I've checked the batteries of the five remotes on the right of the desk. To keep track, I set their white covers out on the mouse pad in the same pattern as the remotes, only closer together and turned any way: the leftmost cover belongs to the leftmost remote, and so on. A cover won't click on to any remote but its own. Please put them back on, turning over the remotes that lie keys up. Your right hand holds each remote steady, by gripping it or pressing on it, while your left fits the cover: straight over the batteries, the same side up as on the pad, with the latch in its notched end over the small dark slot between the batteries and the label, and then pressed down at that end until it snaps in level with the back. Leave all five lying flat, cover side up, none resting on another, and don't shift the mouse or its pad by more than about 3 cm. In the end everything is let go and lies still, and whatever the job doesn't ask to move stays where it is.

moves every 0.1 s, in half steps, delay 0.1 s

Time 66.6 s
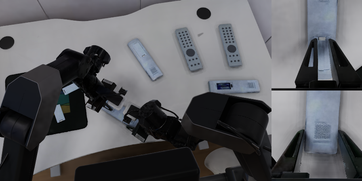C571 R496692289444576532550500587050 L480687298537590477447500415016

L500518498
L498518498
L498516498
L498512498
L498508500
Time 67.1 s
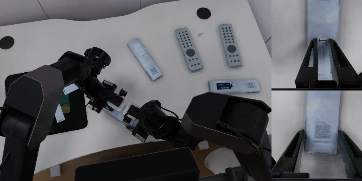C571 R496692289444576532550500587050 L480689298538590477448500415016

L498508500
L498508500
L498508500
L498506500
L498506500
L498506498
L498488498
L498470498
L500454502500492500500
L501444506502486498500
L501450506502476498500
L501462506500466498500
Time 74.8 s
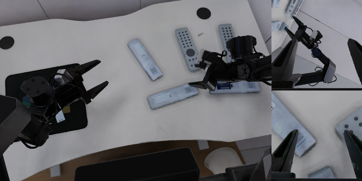C571 R550682327441576528544501590070 L476654316578514561480414546075

R501498516502536500500
R501498516500536500500
R501496516500536500500
R501496518502536500500
R499498516502534500500
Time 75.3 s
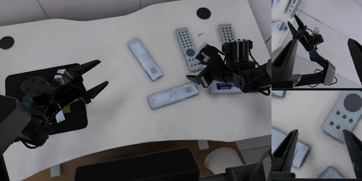C571 R552682332455576546572501569070 L476654316578514561480414546075

R501498516500536500500
R501498518500536500500
R499498518502534500500
R499498518502532500500
R499500516500528500500
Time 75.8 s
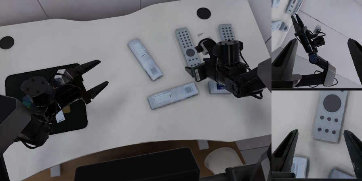C571 R553682337473576559591500540070 L476654316578514561480414546075

R498500510500516500500
R498498510500508500500
R500500512500510500500
R500500510500508498500
R498500510
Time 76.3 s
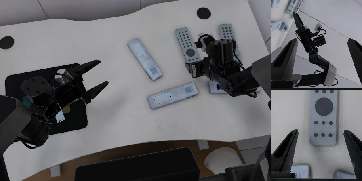C571 R554682340482576562596500527070 L476654316578514561480414546075

R500498512
R500498510
hold
hold
hold
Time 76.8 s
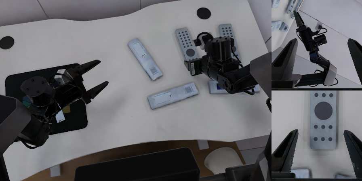C571 R553682341483576563596500527070 L476654316578514561480414546075

R502512500
R504522501
R504530499
R505532497
R503520496
R503516496
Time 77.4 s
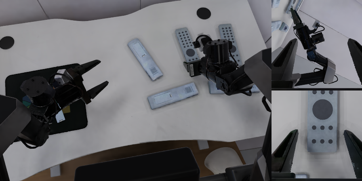C571 R554687342483576563597500526070 L476654316578514561480414546075

R500516498
R500514498
R501516496
R500514498
R502510498
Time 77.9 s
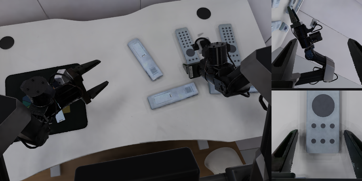C571 R554690342483576563597500526070 L476654316578514561480414546075

R502512498
R500512500
R500510498500500502466
R500506498500500500466
R502502498500500500479
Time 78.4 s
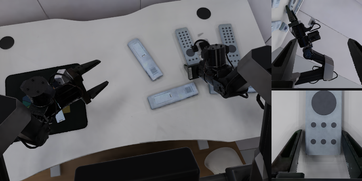C571 R554692342483576563597500526053 L476654316578514561480414546075

R500500498498500500487
R500500498498500500487
R500500498500500500487
hold
hold
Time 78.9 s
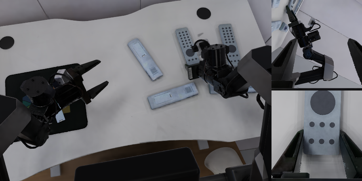C571 R554692342483576563597500526049 L476654316578514561480414546075

R500482500
R500462500
R494432499497502506490
R486410502496502512490
R471408503493502521490
R462422498485504528490
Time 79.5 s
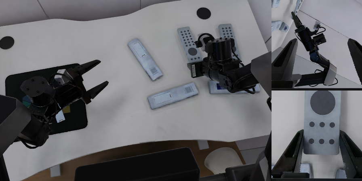C571 R554682339481580557597506524049 L476654316578514561480414546075

R455440491481502531490
R451448492481502531490
R449454492481504529490
R445458491481502529490
R441460490481502531490
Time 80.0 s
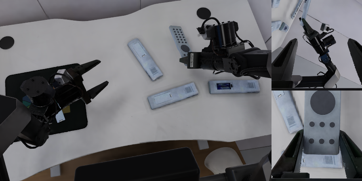C571 R542671335461583541592536516049 L476654316578514561480414546075

R441462490479502531490
R439468488479502531490
R439470488479502531490
R442474483479502531490
R442474483479502529490
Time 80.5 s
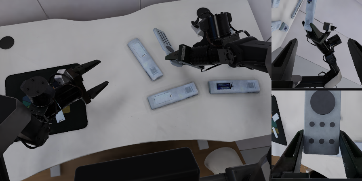C571 R528664330440576525578562501049 L476654316578514561480414546075

R443472479479502529490
R445470477479502531490
R448472473479502531490
R450474470481500531490
R453476466481500529490
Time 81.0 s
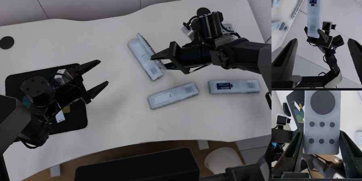C571 R515657325421561513558579483049 L476654316578514561480414546075

R456476469481502527490
R460474469484500526490
R462476470484500524490
R464476472486500524490
R466478472488500522490
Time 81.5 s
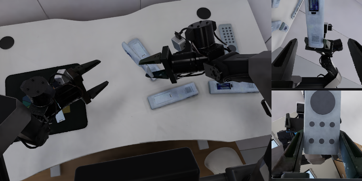C571 R505652317410543506539586466049 L476654316578514561480414546075

R470480475489500520490
R471482477489500518490
R473486479492500515490
R475486480494498513490
R484490487497498508490
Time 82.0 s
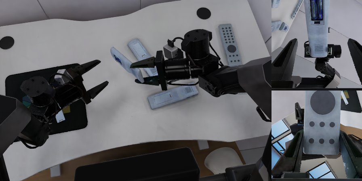C571 R498648312404529503525586455049 L476654316578514561480414546075

R485490490499498506490
R485488492499500506490
R485490492
R487492492499500504490
R487492494
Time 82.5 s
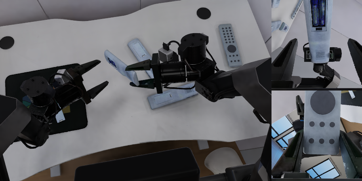C571 R495647310403525502521585452049 L476654316578514561480414546075

R489492494
R489490494
R487490494
R491490494
R496490497
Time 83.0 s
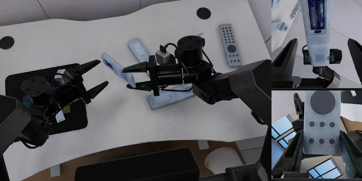C571 R492647308403525501521585451049 L476654316578514561480414546075

R498492502
R498492502
R498494500
R498494500
R498494500
R500496500
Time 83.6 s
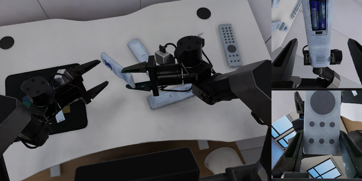C571 R492646308403525501521585452049 L476654316578514561480414546075

hold
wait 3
L509504508498500498500
L520508513496500497500
L526512516494500497500
L528512515494500497500
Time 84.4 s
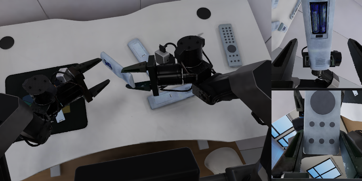C571 R492646308403524501521585452049 L478654318578514561478414547075

L519510509
L517508507
L517506509
L515504506
L515506506
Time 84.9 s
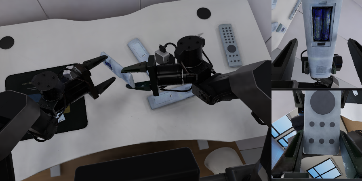C571 R492646308403524501521585452049 L482655321578514561478415548075

L515506506
L514506504
L511504506
L513504508
L510504504498500500460
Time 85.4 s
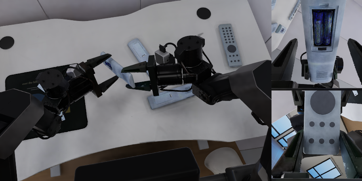C571 R492646308403524501521585452049 L484656322578514561478415548075

L508504499498500500460
L504504501498500500475
L504502501500500500487
L502502500500500500487
L502502500500500500487
hold
R498500500500500502522
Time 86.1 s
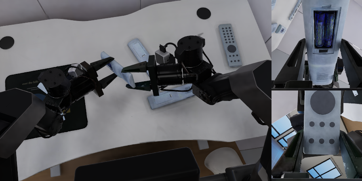C571 R492646308403524502521585452049 L485656323578514561478416549049

R498500500500500502522
R500502500500500500515
hold
L500494500
L500494500
